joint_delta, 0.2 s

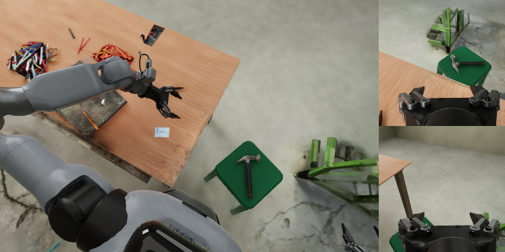R joints -130 49 110 122 52 -35 -56, 302 -444 1008, 77 32 -56, 40 -92 2, 90. L joints 107 8 -59 -110 -60 21 39, 428 228 897, 26 -61 -74, -90 -44 5, 90. Camera 103 7 1697, 32 18 -93, 48 -88 0

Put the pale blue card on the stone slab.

L454604618457461507428500
